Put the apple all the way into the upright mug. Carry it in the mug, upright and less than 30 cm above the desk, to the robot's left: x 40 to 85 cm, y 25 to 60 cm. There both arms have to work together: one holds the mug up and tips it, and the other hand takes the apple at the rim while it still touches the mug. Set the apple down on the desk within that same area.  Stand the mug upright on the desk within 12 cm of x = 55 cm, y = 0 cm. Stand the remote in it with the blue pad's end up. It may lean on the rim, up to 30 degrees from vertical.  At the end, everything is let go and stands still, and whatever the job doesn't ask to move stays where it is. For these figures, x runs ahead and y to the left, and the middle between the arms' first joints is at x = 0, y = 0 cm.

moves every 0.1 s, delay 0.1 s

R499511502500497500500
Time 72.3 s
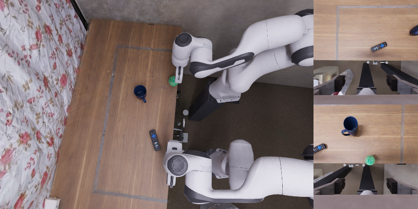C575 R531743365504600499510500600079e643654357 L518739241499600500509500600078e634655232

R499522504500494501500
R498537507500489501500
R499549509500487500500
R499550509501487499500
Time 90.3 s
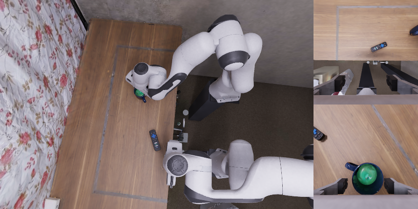C575 R474779345490599498418493556065e571658354 L518739241499600500509500600078e634655232

R506499492523484495493
R504500493524484496495
R503500494524484496493
R503501493524484497500
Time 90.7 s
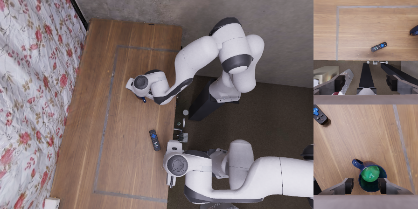C575 R477778341493598519407487535052e573658350 L518739241499600500509500600078e634655232

R502502493525484497500
R501504493525484498500
R499505493525484498500
R498507493525484499500
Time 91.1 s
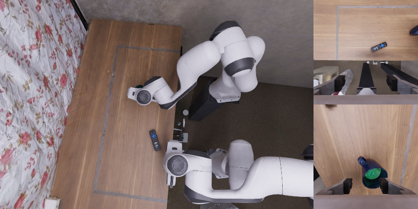C575 R480778337492593535403485518052e573658346 L518739241499600500509500600078e634655232

R497509492526484499500
R496510492526484500500
R495511491526483500500
R495512490526483501500
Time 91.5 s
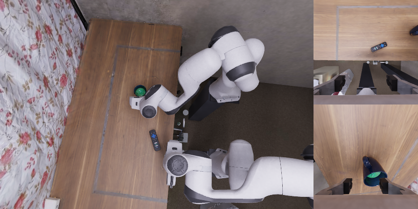C575 R483779334487584552401486497052e573659342 L518739241499600500509500600078e634655232

R495512490527483502500
R495513488527484502500
R494514487526484503500
R492511491520488503500
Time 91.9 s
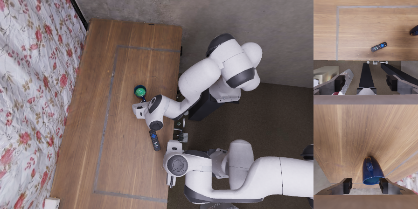C575 R485782330478571567403492477052e572662336 L518739241499600500509500600078e634655232

R491511492518490504500
R490509494516491505500
R490508495516491505500
R490508494515491505500
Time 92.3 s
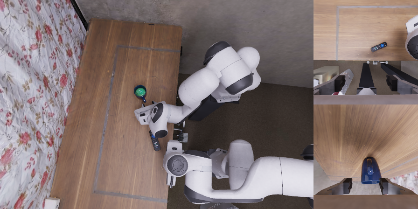C575 R486785327472561574406497466052e570665330 L518739241499600500509500600078e634655232

R490506495511493505500
R490506495510494505500
R490506495511494505500
R490506495512493506500
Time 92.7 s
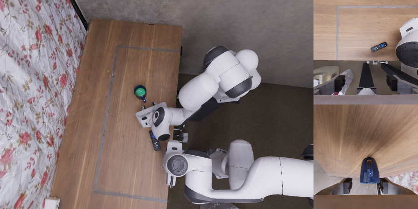C575 R487786325468555577408500461052e569667327 L518739241499600500509500600078e634655232

R490507494511493506500
R490506495508495506500
R489504497506496505500
R488502498505497505500
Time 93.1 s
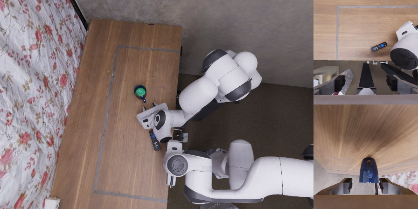C575 R487788324465551579409502458052e569668325 L518739241499600500509500600078e634655232

R488500499505497506500
R488500499505497505500
R491502499504498505500
R494503499503499503500
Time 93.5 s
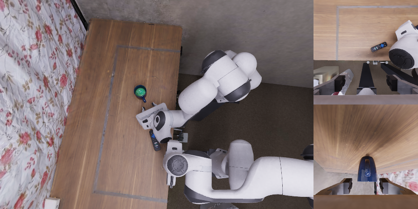C575 R485787324462547579410501456052e568669324 L518739241499600500509500600078e634655232

R497502499
hold
hold
R500497501
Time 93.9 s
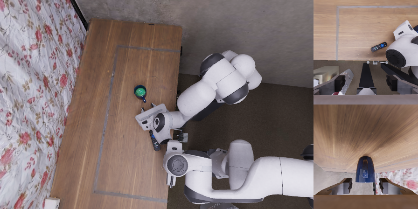C575 R484789324461545580410500456052e567671322 L518739241499600500509500600078e634655232

R501498502
R501498501
R502498501
R502498500
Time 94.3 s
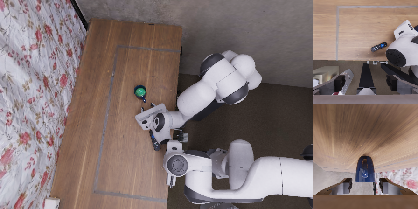C575 R484788324461545580410500456052e567671322 L518739241499600500509500600078e634655232

R502498500
R502498500
R502498500
R498504509
R494508516
R493509519
R493513520
R493516518
R493517516
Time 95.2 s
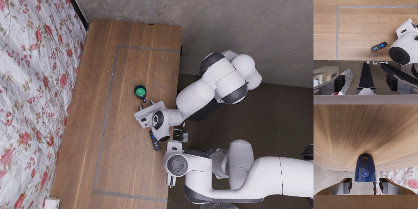C575 R482788328460544581410500456052e567671323 L518739241499600500509500600078e634655232

R493517514
R495516511
R495516510
R495515510
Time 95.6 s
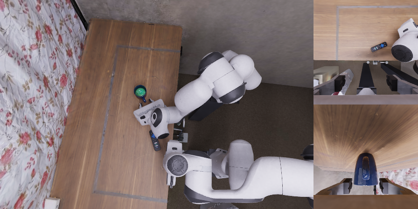C575 R481790332461544581410500456052e565672323 L518739241499600500509500600078e634655232

R494515510
R494515510
R495514508
R496513506
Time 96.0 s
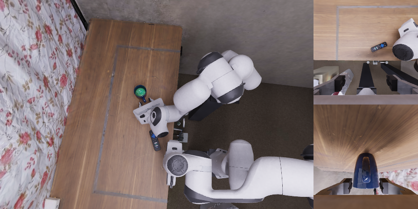C575 R480791334460544581410500456052e564672324 L518739241499600500509500600078e634655232

R496512504
R497511503
R497509503
R497506501
